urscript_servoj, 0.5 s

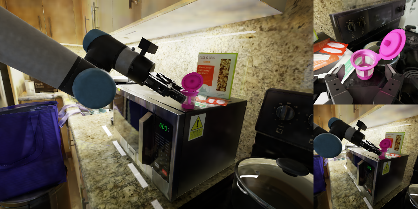R joints -198 -68 101 -179 -126 21, 673 -230 320, 46 -76 -45, -86 -52 0, 75. Camera 325 -457 403, 71 65 -27, 69 -73 5
servoj([-3.4571, -1.1819, 1.7617, -3.1270, -2.1916, 0.3733])
rq_move(30)

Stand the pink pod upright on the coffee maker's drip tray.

servoj([-3.4755, -1.1490, 1.7395, -3.1456, -2.1765, 0.3610])
rq_move(29)
